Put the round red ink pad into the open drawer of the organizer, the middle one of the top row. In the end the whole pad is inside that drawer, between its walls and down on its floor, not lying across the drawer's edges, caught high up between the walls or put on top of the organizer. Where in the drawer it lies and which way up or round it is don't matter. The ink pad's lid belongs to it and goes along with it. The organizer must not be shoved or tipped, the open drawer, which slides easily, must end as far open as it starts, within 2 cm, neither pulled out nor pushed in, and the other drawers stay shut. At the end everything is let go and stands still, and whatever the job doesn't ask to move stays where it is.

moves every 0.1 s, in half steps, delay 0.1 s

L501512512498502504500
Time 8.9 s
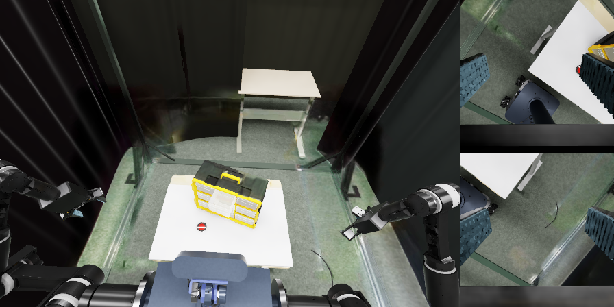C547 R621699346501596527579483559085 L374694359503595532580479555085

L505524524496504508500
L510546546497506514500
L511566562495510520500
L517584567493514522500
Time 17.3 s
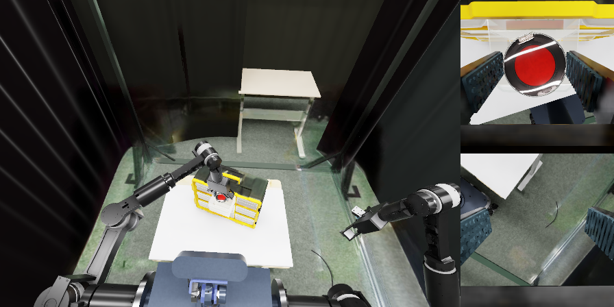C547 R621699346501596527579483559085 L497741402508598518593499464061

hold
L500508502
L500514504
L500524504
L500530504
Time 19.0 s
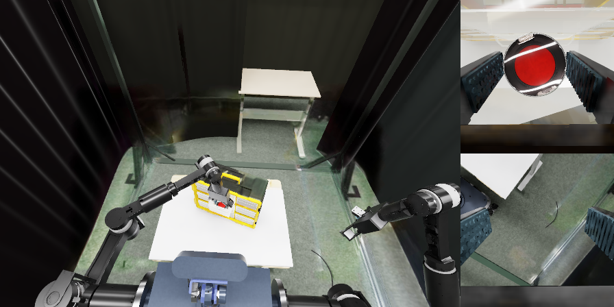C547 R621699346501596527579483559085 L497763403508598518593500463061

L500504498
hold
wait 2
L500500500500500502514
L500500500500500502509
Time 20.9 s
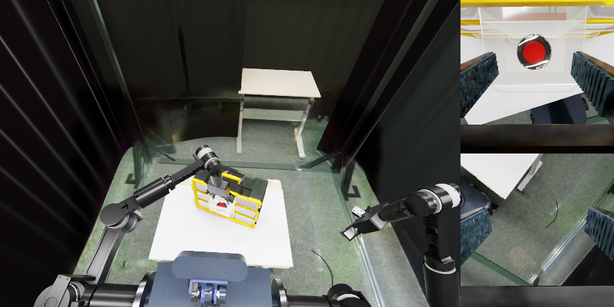C547 R621699346501596527579483559085 L496742399507598518593500463080

L489442474502500500505
L489462478
L491478482
L496490490
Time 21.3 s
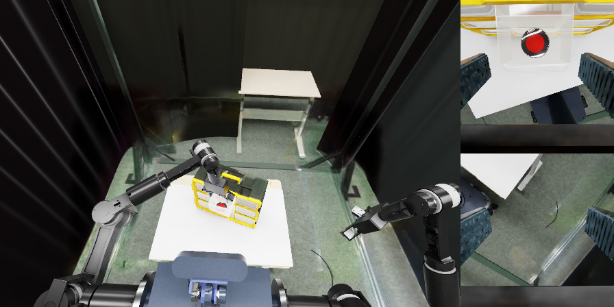C547 R621699346501596527579483559085 L494733394507598519593500463083

hold
hold
hold
hold
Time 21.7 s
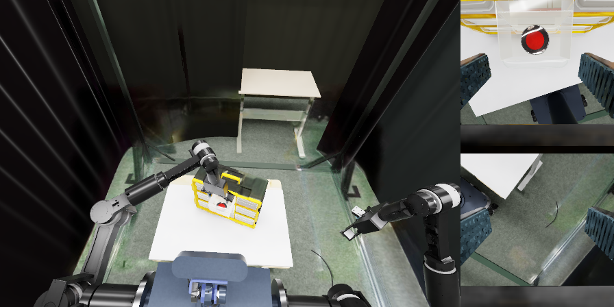C547 R621699346501596527579483559085 L494733394507598519593500463083

hold
hold
hold
hold
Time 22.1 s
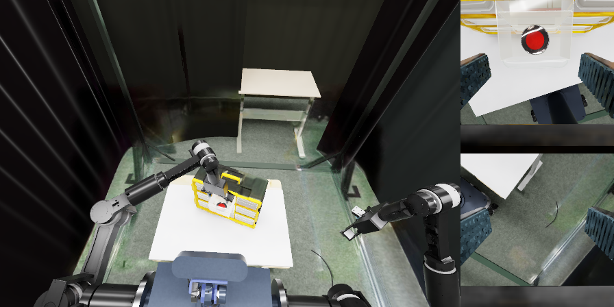C547 R621699346501596527579483559085 L494733394507598519593500463083

hold
hold
hold
hold
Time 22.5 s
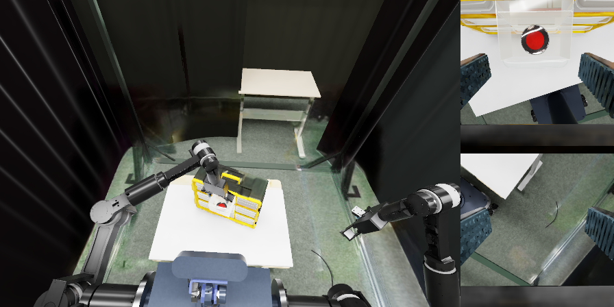C547 R621699346501596527579483559085 L494733394507598519593500463083

hold
hold
hold
hold
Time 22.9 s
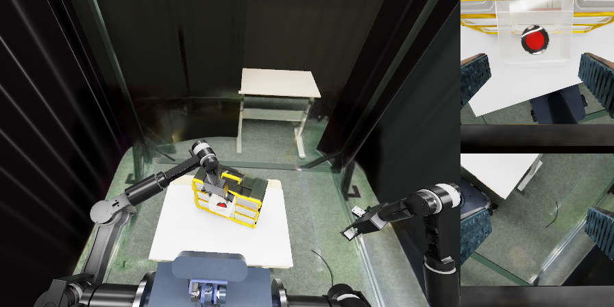C547 R621699346501596527579483559085 L494733394507598519593500463083

done
